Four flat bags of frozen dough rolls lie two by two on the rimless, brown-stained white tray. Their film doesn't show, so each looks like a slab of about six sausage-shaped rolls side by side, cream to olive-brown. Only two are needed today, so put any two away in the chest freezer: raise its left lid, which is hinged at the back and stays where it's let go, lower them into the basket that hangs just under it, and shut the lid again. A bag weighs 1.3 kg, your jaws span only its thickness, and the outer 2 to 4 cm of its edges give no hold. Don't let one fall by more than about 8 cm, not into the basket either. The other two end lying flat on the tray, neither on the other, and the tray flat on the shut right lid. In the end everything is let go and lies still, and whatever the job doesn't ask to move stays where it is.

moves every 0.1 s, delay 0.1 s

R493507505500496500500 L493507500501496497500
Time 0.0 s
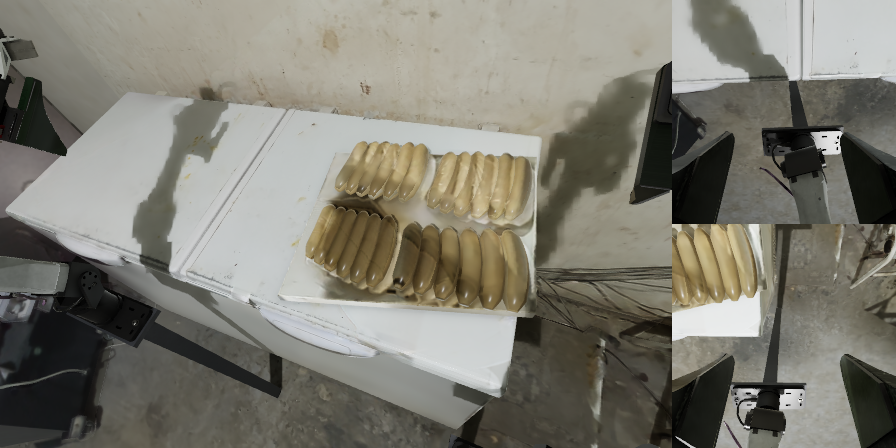C554 R570577302518588543593499463087 L357578364519589542591500460087

R485513509500491500500 L486513500502493493500
R474522516500485500500 L477522500504488488500
R467522520502480499500 L476523500508488484500
R461523524505475498500 L474527503512488481500
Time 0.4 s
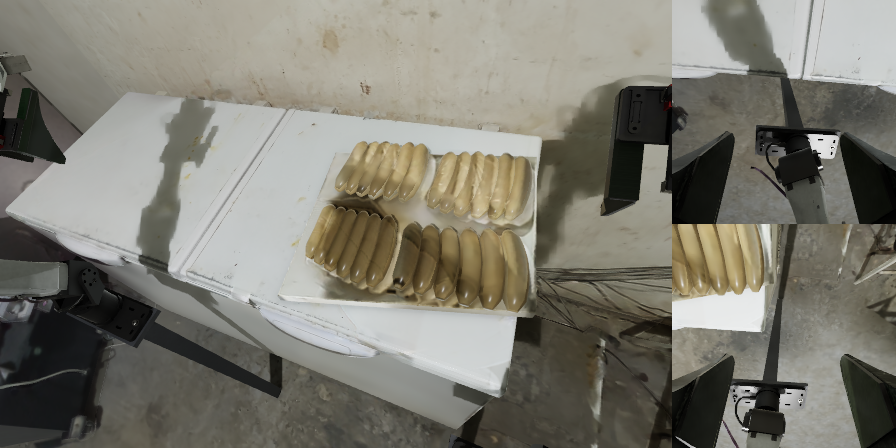C554 R565585305512591540596499472087 L350584363517589543597493475087

R458524527507473498500 L473528506514488479500
R456526530508471498500 L471530509516488479500
R455527533508470499500 L470530511517489479500
R456527535508470499494 L470530512518489479500
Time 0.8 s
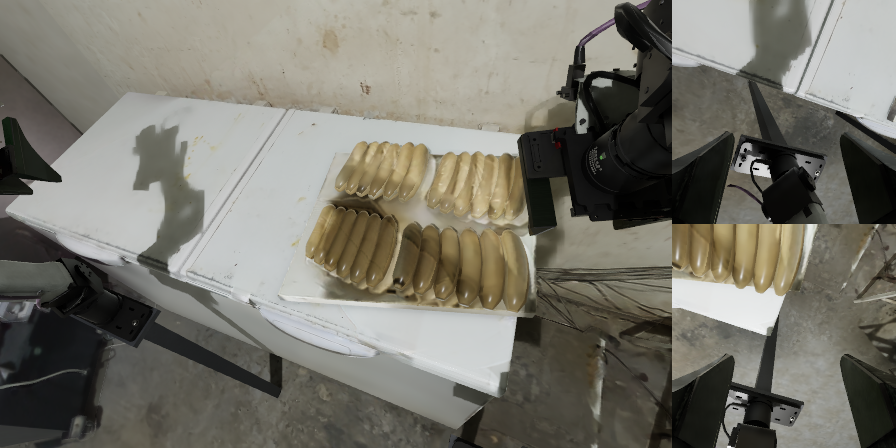C554 R551597312500592540600500500087 L337597361521582553597474502087

R455528536508470500494 L468529512519488479500
R455532537506470500495 L466530513519487480500
R454537537504470501500 L464531512518485480500
R453540537503469501500 L463531512518484481500
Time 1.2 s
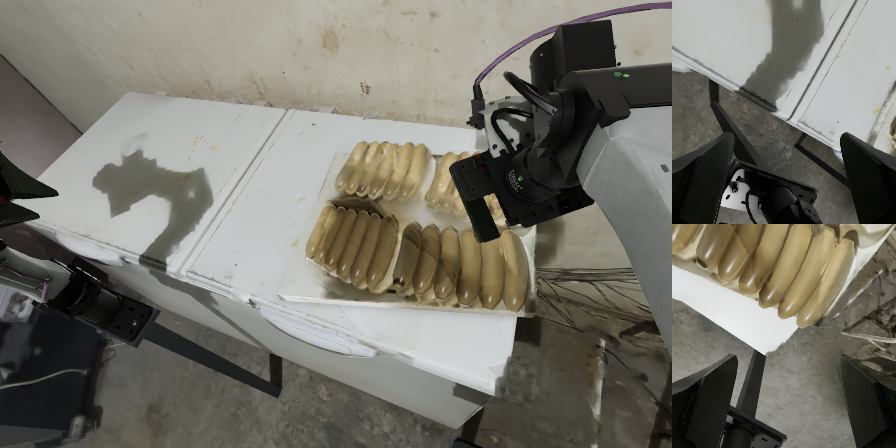C554 R538606319489590542596499527082 L325608360523572566588455518087

R453539536504469502500 L461529512518482481500
R453538535504468502500 L459529511517481481500
R453538533504468502500 L458530510516479480500
R455539530503468502495 L458530510516478479500
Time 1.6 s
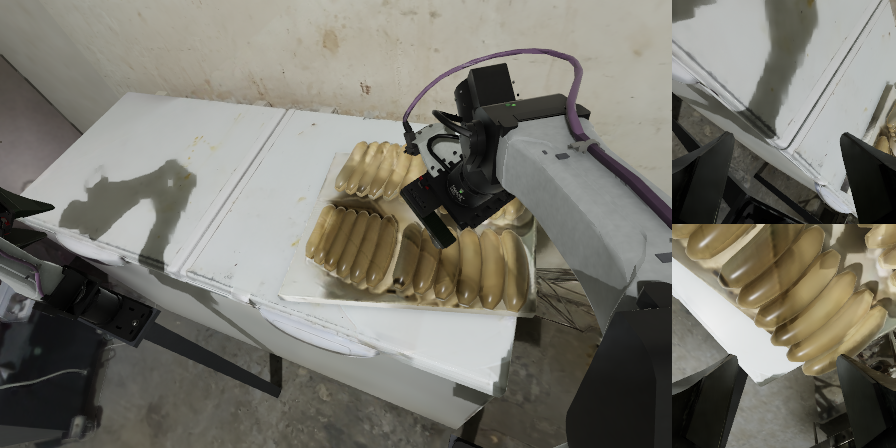C554 R522622330475590535581500559081 L310624361520558579569434531087

R456538528503467502495 L457530509516477479500
R461534526504468503500 L457531509515476479500
R463530527505468504500 L456531509515476479500
R468525524505470504500 L459534510515478480500
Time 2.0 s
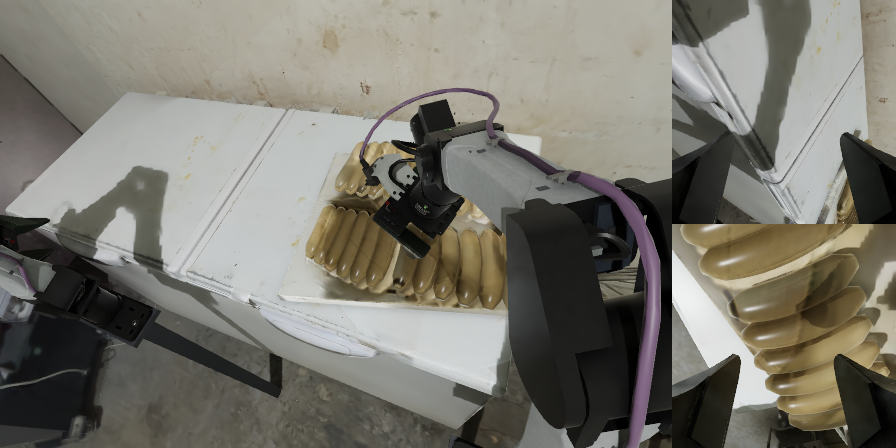C554 R511638336466591523559502581077 L296637362510548587544419539087

R471522521505472504500 L461537510514479481500
R475517515504476503500 L466543511513481483500
R479513511503480503500 L469546512512483485500
R484506508502486503500 L471548512512485488500
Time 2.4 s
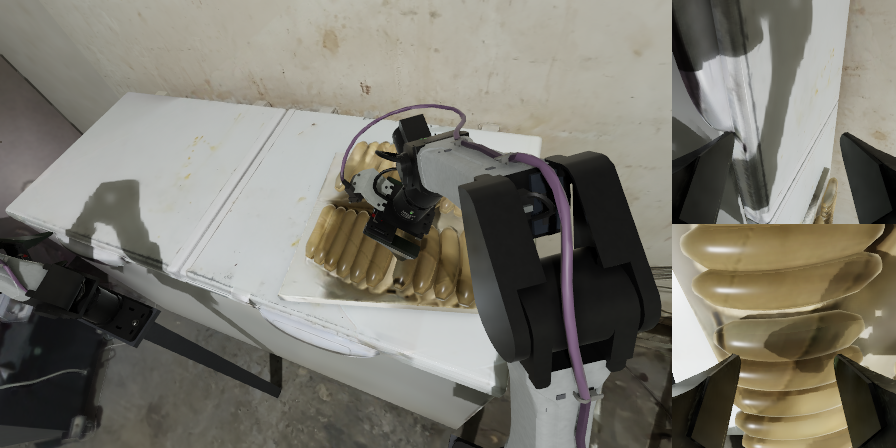C554 R504647341460590515537501593077 L286654364498541591517410540087

R488501505501491503500 L473547512511486490500
R491498503500495503500 L476541511511489492500
R492497502500496503500 L476535510510490495500
R493498501499497503500 L476524509509492498500
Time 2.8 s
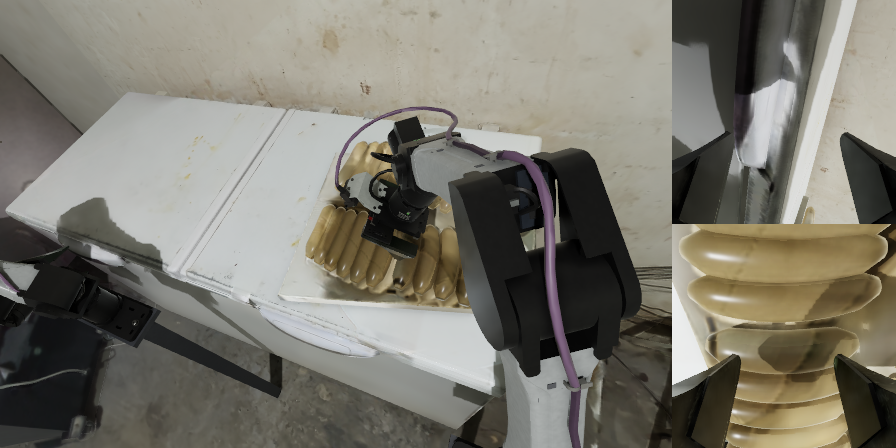C554 R502648342459590514530499595077 L280674366489537592497407536087

R493499501499497503500 L479517508507494499500
R494499499499498502500 L487507506506497500500
R496500497 L492501505504499501500
R498501497 L498499504
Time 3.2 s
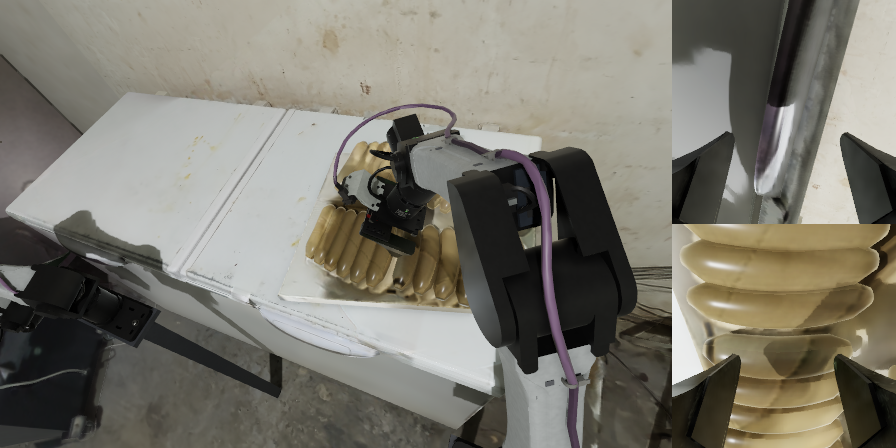C554 R501648344456589514529499596077 L274680367483532593493405532087

R500501497 L501500503
R501501498 L502501503
R501501498 L503502503
R501501498 L503502503
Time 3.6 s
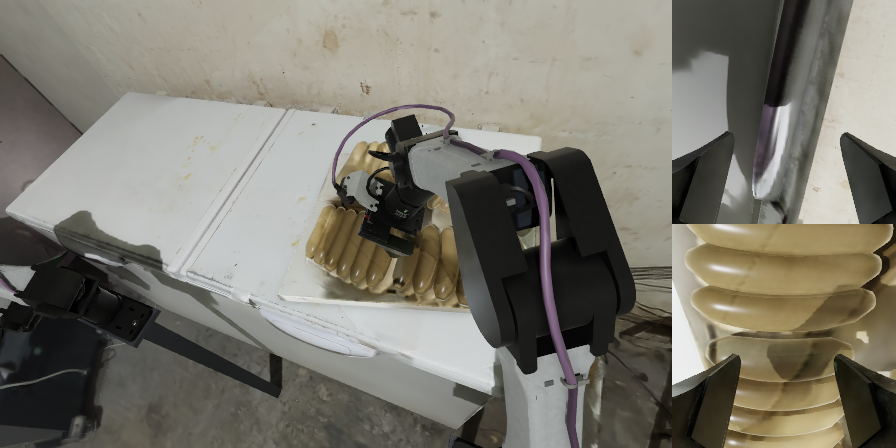C554 R500648343456589514528499596077 L273680367482531593494405530087

L504502502
L503500501
L502499500
L501498500
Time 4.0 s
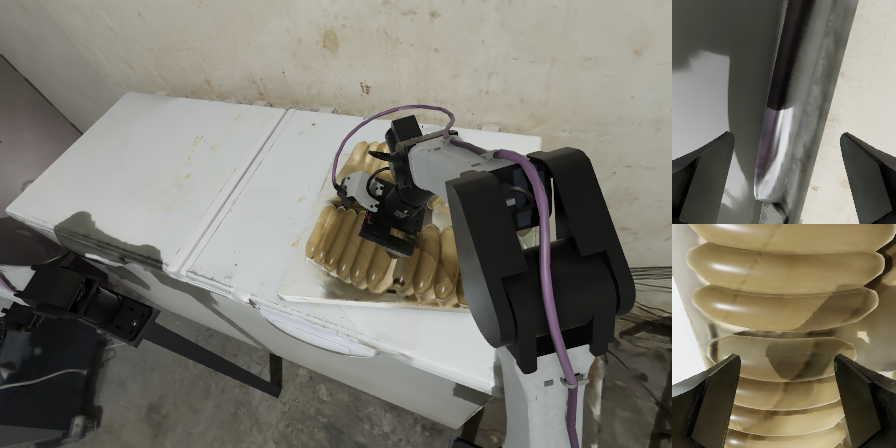C554 R500648343456589513528500596077 L274681368482531593493405530087

hold
hold
hold
hold
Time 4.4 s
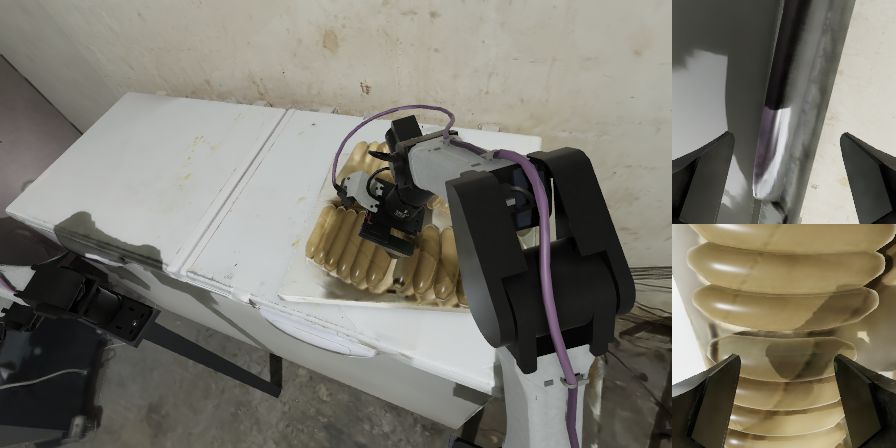C554 R500648343456589513528500596077 L274680368483530594493405529087

hold
R500504500 L498501512501500500500
R500508501 L496501525
R499516501 L494502533502500500500
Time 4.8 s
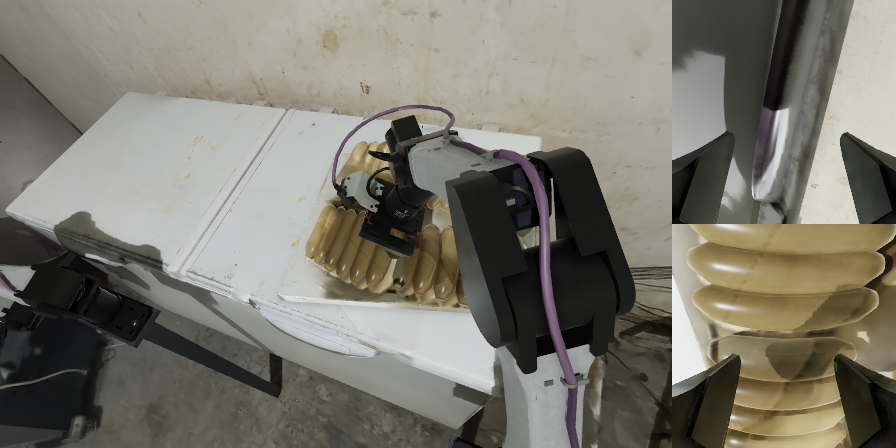C554 R500648343456589513528500596077 L274680369484529594493404528087

R498522502500499500500 L491501534502498501500
R498524502 L487496522501495501487
R498524502 L485491511500494501487
R497519501 L486488503500493502479
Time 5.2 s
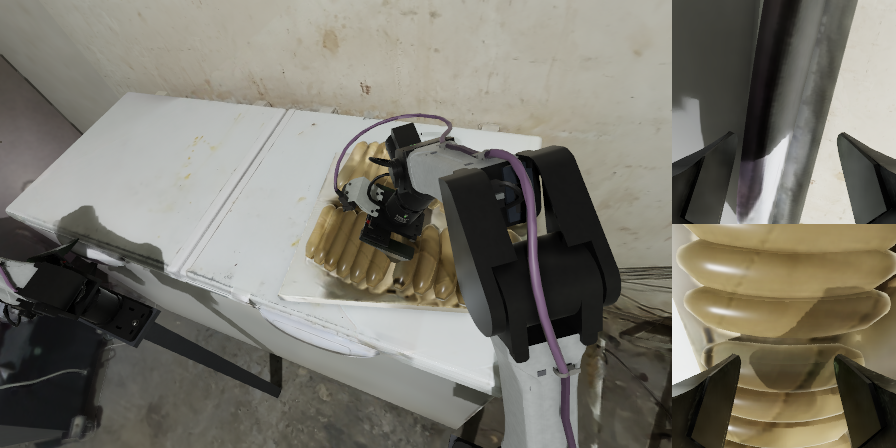C554 R500653343456589511528502596077 L275681379488526596493404526079

R497515502 L487486500500493503486
R497510502 L488478501500495505492
R496507502 L489471501500496506500
R487503505504497504500 L487455502501498507500
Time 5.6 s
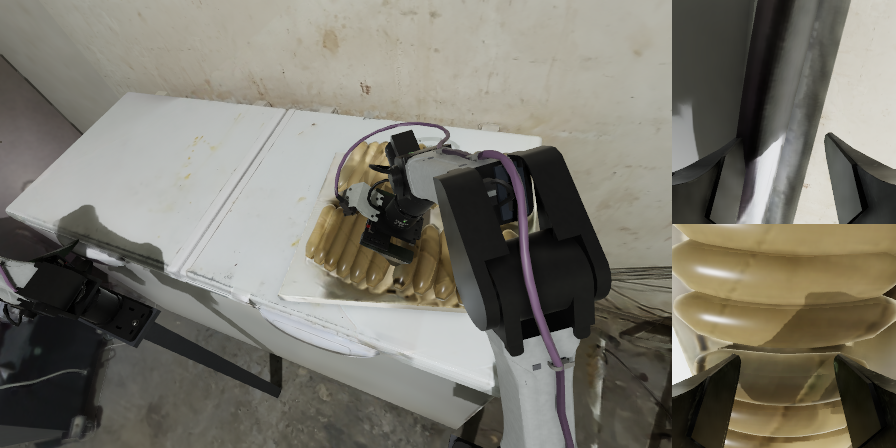C554 R500656343456589511527502596077 L274679380486526596491404525062

R478500508506495508500 L486441504502499508500
R469496512509494514500 L488421506503502509500
R463493514510493519500 L489409508503503510500
R466494512510494522500 L490399511503503510500
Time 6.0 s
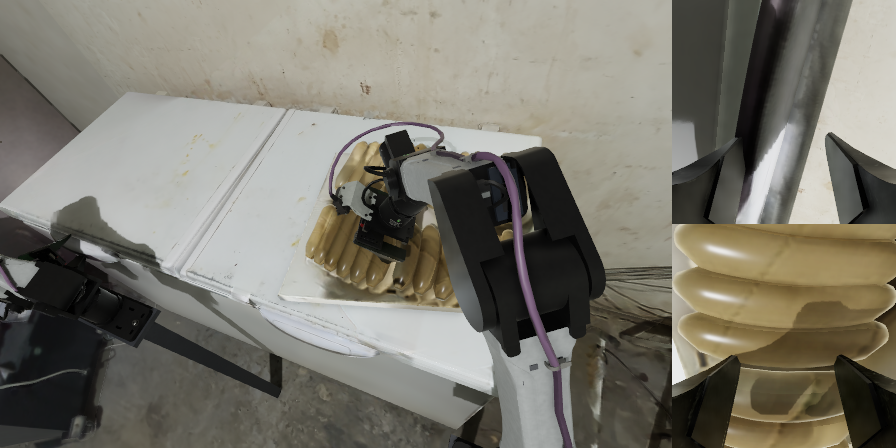C554 R495656345451586513525500597077 L274673379484530594489405528063

R470496509509496524500 L491394514503503510500
R472498507508496526500 L493392517502502510500
R466496508510495528500 L495391520502502511500
R460492509511494530500 L496390524501501511500
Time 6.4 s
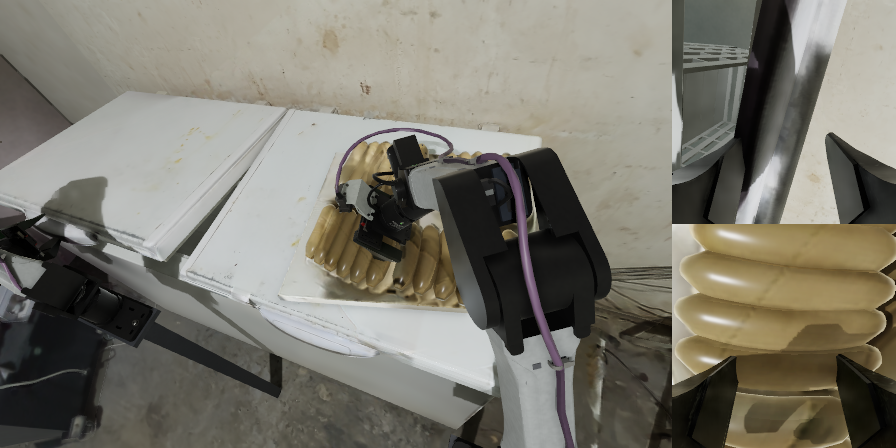C554 R491657347437576517525499597076 L275647382487533594488406531063

R455490510512493532500 L498389527502501511500
R450489510514491533500 L500387530503502510500
R447488510514490534500 L503383533504502510500
R447484510513490528500 L506379537505502510500
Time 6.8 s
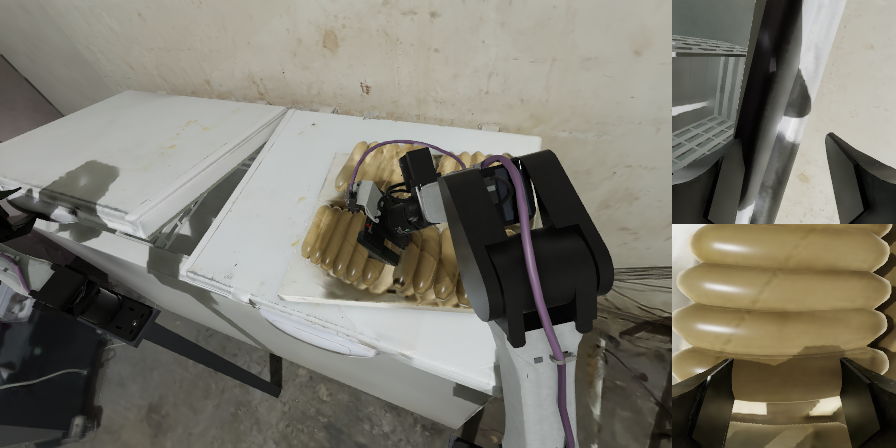C554 R488659349425562522528500596076 L276627386487539591488408538063

R447481510512491523500 L509375540506502511500
R451478508511491517500 L512373543508502511500
R453477507511491513500 L516373543509501511500
R459477505511491511500 L519374544510501511500
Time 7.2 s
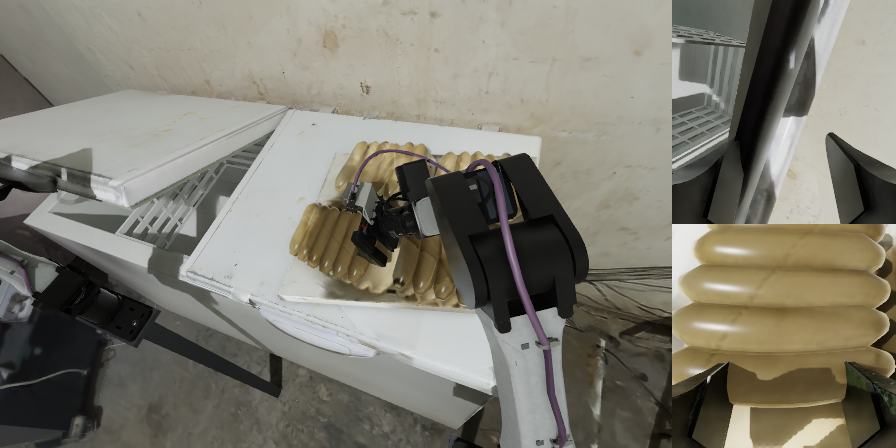C554 R480661351417551524528501596076 L279606395489546588488411544063

R463477505510491510500 L522375544511500511500
R467477504510492509500 L524377546513500510500
R469477504510492509500 L526378548515500509500
R476483503507494507500 L528381550517500507500
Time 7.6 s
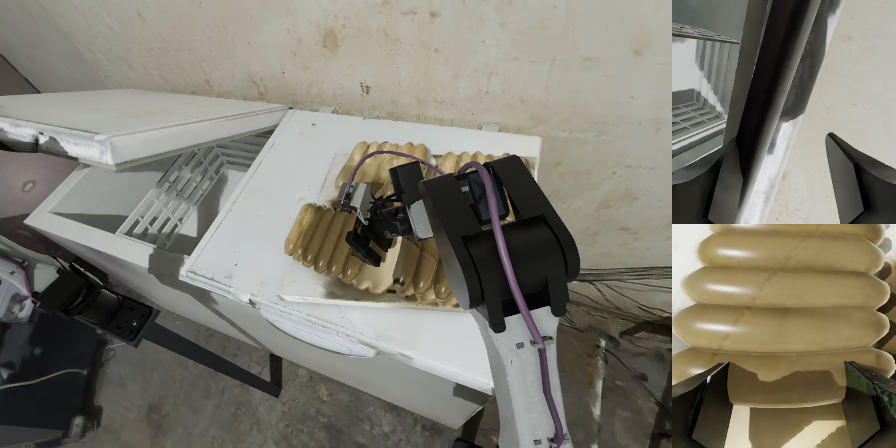C554 R478661351416549524528501596076 L283585407487550586490413549063

R482488503505495506500 L529386551517501505500
R492493500503497504500 L531391551520501505500
R502498497501499503500 L532394552522501505500
R501498497501499503500 L530404547522500505500
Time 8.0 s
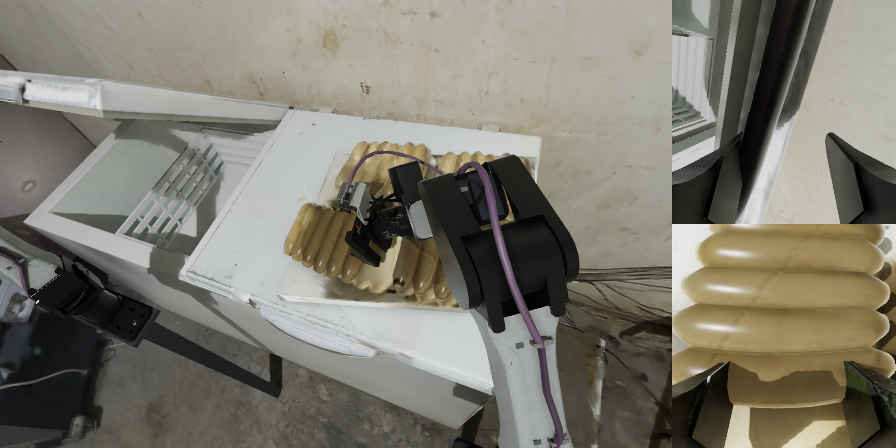C554 R478661351416549524528501596076 L289564420486549586492413548063

R500498497501499503500 L528414542522501504500
R499498496501498503500 L523428532520500503500
R499498497501498503500 L519439525518500502500
R499498496501498503500 L513453517514499502500
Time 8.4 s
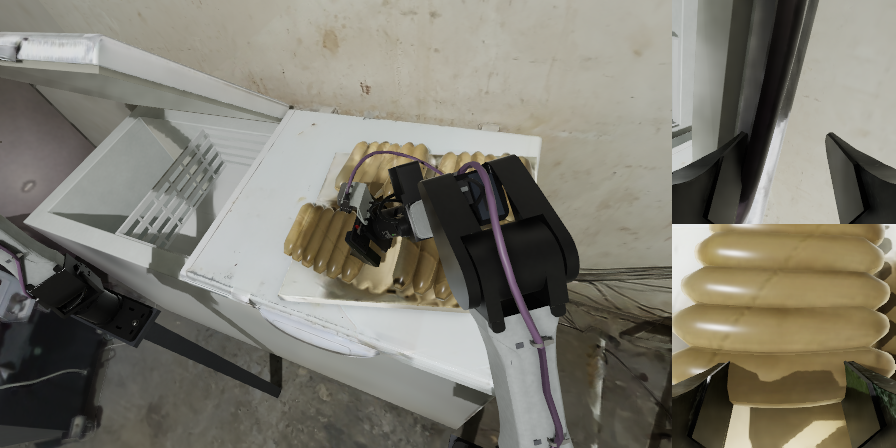C554 R478661351416549524528501596076 L293551431485543589493410543063

R498498496501498503500 L509463512512499502500
R498498496501498503500 L503474499509499502500
R498497498 L498482488506500501500
R499496501 L505485471505504501504
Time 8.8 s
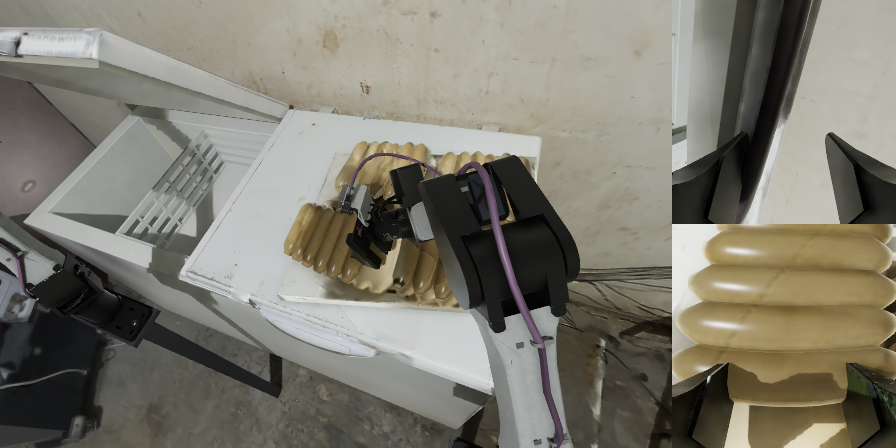C554 R478661350415548523527503596076 L293550432485544588490410543063

R499496502 L512488453504508502505
R499497502 L525493441503512504505
R499497503 L537495438504516507500
R499497503 L552509443504522508500
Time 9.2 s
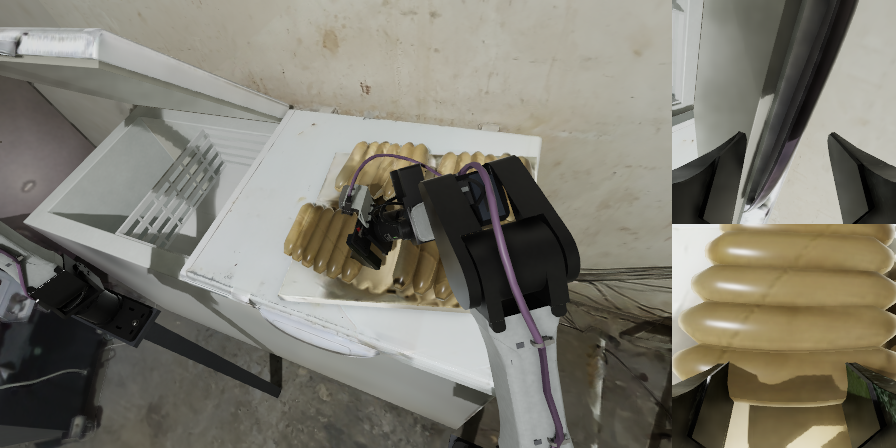C554 R478661350415547522527503596076 L296554420494546589487412545067

R499497503 L557523448503524508500
R499497503 L560533455504527508500
R499497503 L560536459505528508500
R500497503 L562538466507529508500
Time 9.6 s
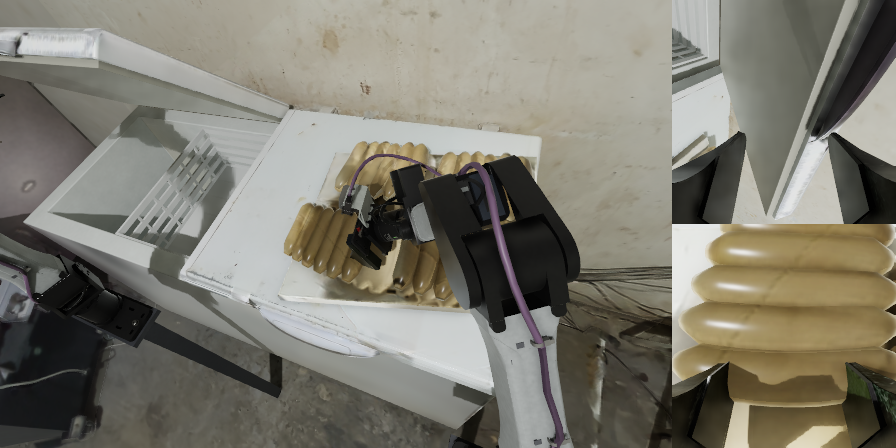C554 R477661350415547522527502596076 L312564407513547587495413548068

R500497503 L564539471509531508500
R500497503 L567541476510532507500
R499497502 L568542479511533506500
R500498502 L567543480512533505500
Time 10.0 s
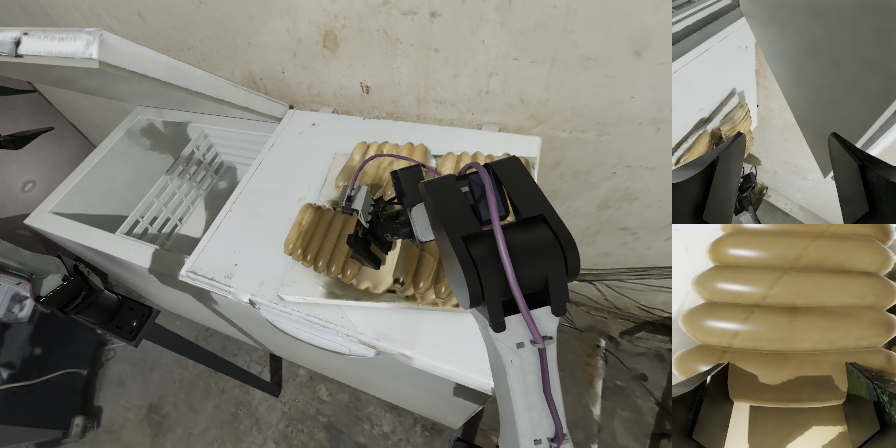C554 R477661350415547522527502596076 L334582397542546578509412546068

R500498502 L565544480513533505500
R500498502 L563544479513532504500
R500498502 L562545478514531503500
R500498502 L560547477513529502500
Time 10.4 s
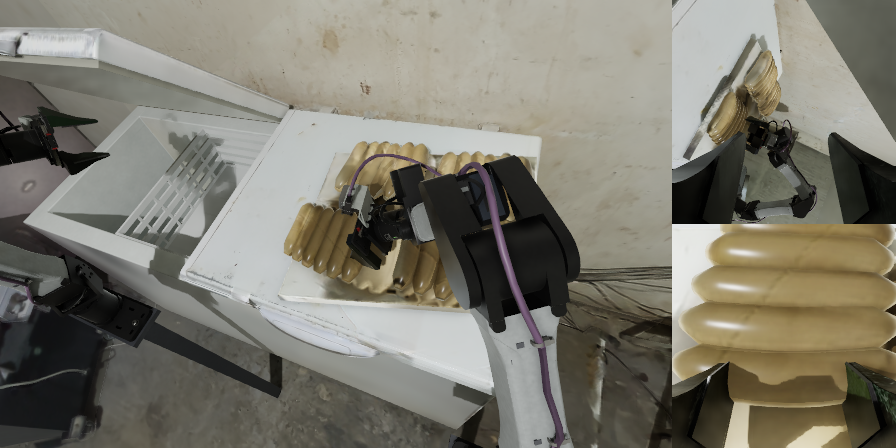C554 R477661350415547522526502596076 L354598392565543563521410539068

R500498502 L558549477512527500500
R500498502 L555551477511526499500
R500498502 L554552477511525498500
R500498502 L554552478511524497500
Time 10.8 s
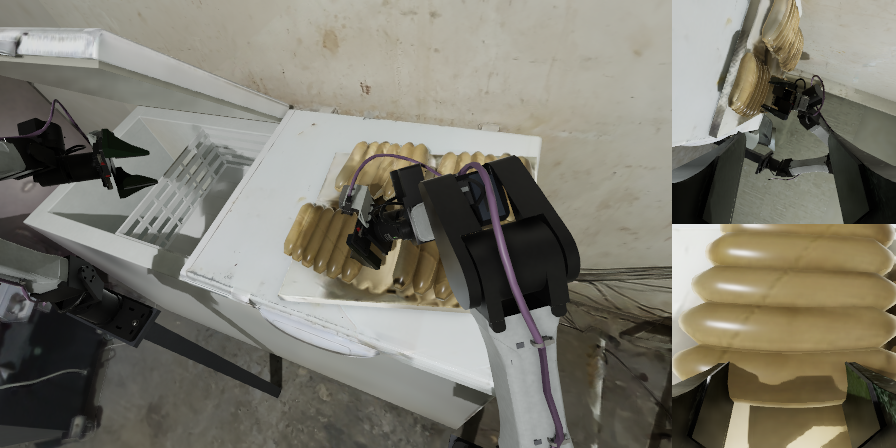C554 R477661350415547522526502596076 L375615383583538541529408527068

R500498502 L554551478511523496500
R500498502 L554549480511522495500
R500498502 L553547481511521494500
R500498502 L554543484512521493500
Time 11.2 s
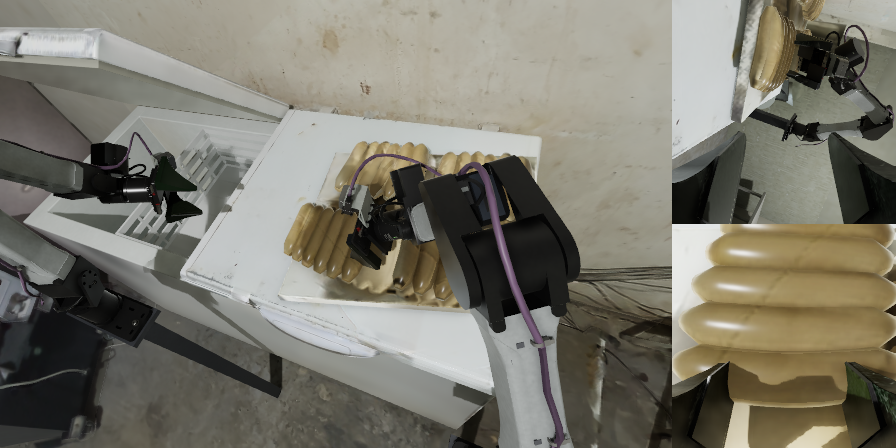C554 R477661350415547522526502596076 L397637372593534513531406516068

R500498502 L554540487513520492500
R500498502 L551532491513518492500
R500498502 L548525498514516491500
R500498502 L541513505514513491500
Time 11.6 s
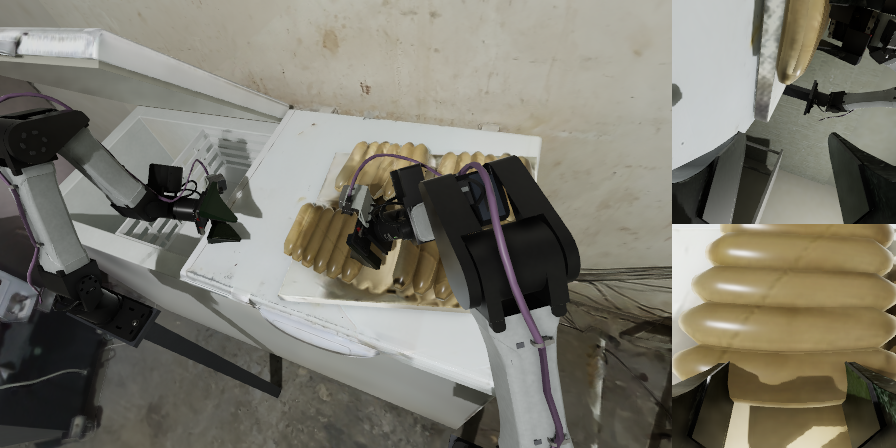C554 R477661350415547522526502596076 L414655363595529490530405507068

R500498502 L533510505511510492500
R500498501 L519502504508505494500
R499498501 L509499503505502496500
R500499501 L503496503503500498500
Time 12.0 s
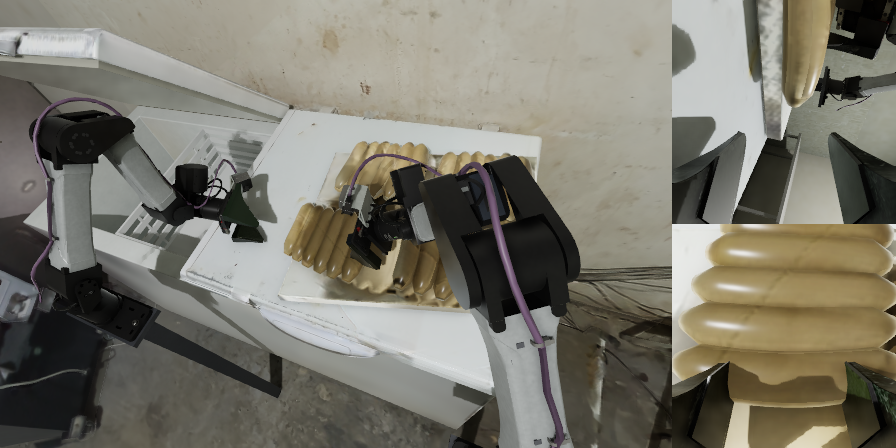C554 R477661350414547522526502596076 L423659363595524482524403495068

R500499501 L502497503
R500499501 L501498502
L501498502
L501498502
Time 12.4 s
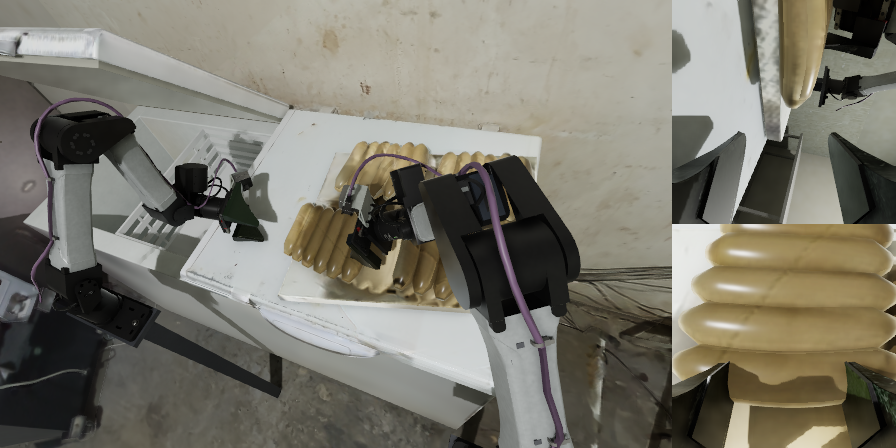C554 R477661350414547522526502596076 L424659364595524482523403494068

L501499502
L501499501
hold
hold
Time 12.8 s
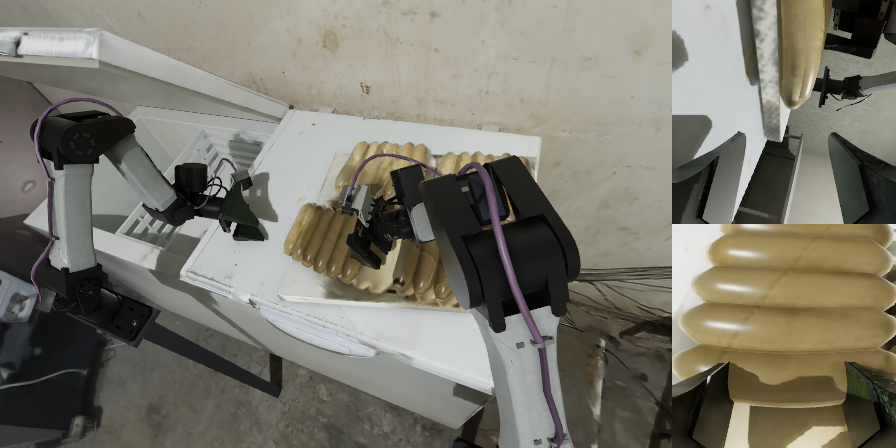C554 R477661350414547522526502596076 L424659364596523482523403494068

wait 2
R495501503 L510501498
R491502504 L520503495
R486497505503498501500 L535505493
R482493507506497502500 L543509493
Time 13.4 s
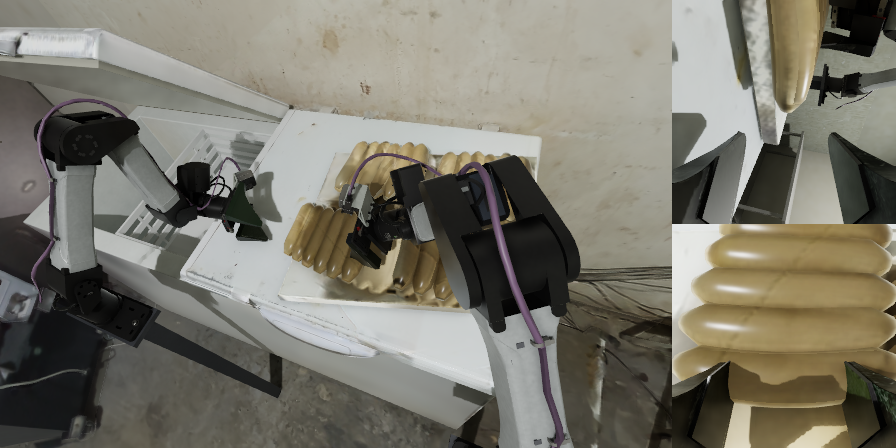C554 R477660350414547523527503596076 L428658362595522480521403492068

R471488509508495504500 L543508496499496502500
R461483511510493505500 L541506500499495501500
R458483511510493505500 L531505505499494501500
R459488508508493505500 L523506507499493502500
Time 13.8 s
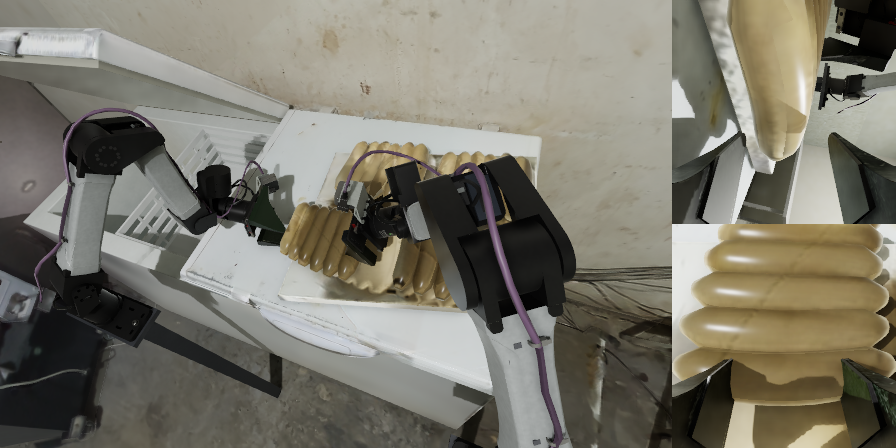C554 R474658352414545524526499596076 L441659358595522476521402492068

R463495504504495504500 L511507507499493502500
R467501502501496503500 L505507507500494502500
R467503501500496502500 L503505506501496501500
R466504501500497501500 L503504506501497501500
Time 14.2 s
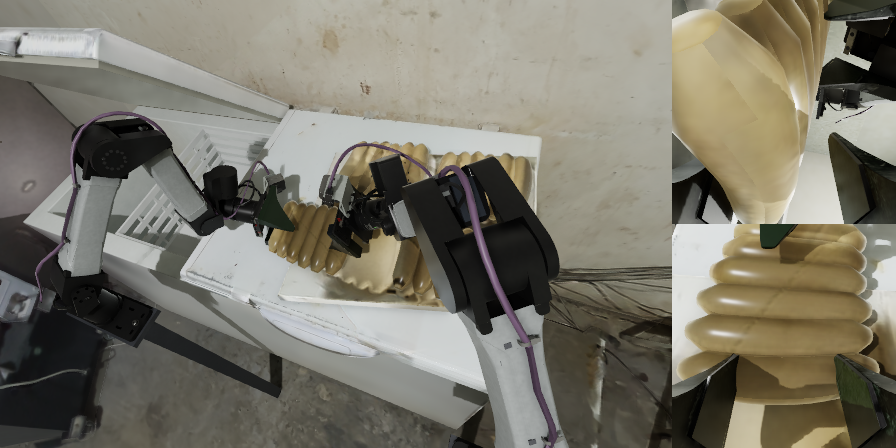C554 R467654356412541524524494597076 L445660358595523479522403494068

R469506499499497501500 L503503505
R473507497 L503501504
R478509495 L503499504
R481511494 L503498503
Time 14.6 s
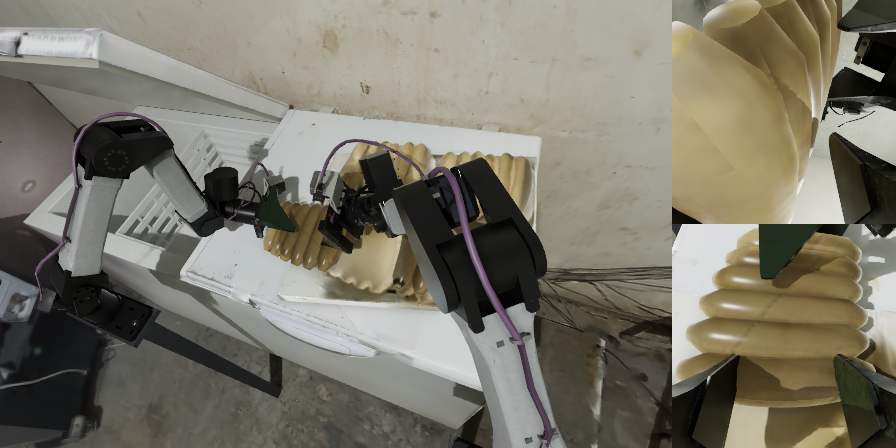C554 R463653358411540524523493597076 L445662359595525480524403495069

R489517493496500498500 L503497503
R495523492494501497500 L503497503
R506528489491503495500 L503497502
R517534487489505493500 L502496502
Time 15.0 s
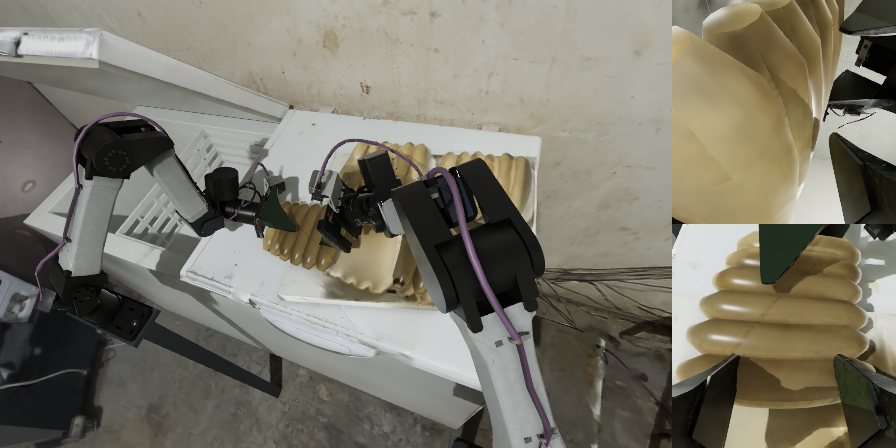C554 R463653358411539524523494597076 L445662359595525481524403495069

R516534487489505493500 L502497502
R516534487489504493500 L502497502
R516534487489504493500 L502497502
R515533487489504494500 L502497502
R515533486489504494500 L501498501
R514533486490504494500 L500498501
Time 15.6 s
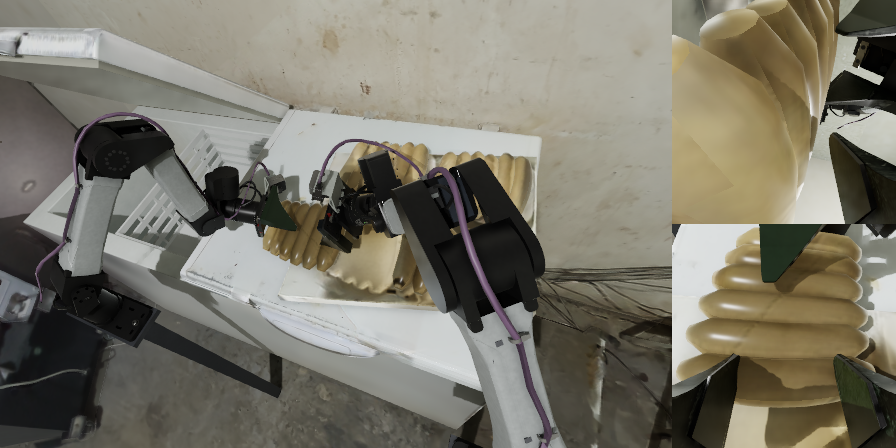C554 R463653358412540524524494597076 L446661359595524481524403494069

R513531487490504494500
R511526488491503495500 L498502498
R508518490493502496500 L497502497
R504508493496501498500 L497502498
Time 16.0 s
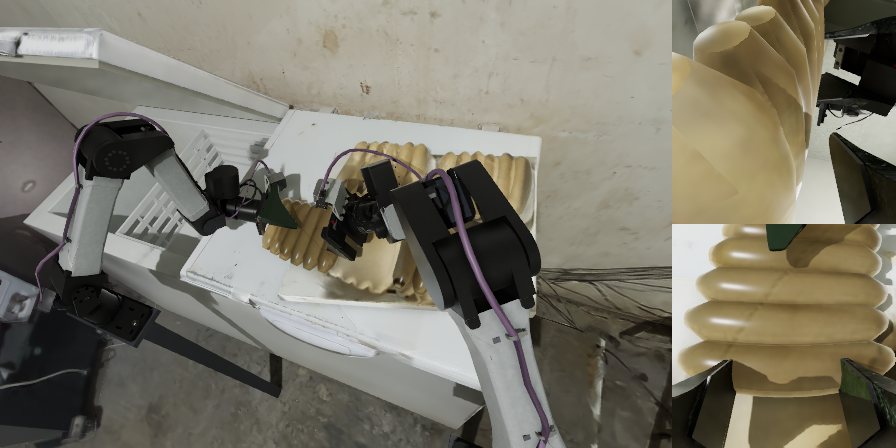C554 R465659356414544524526498597076 L446660360596523481522403494069

R502501497 L497502498
L497502498
R500497500 L497502497
R500497501 L497502498
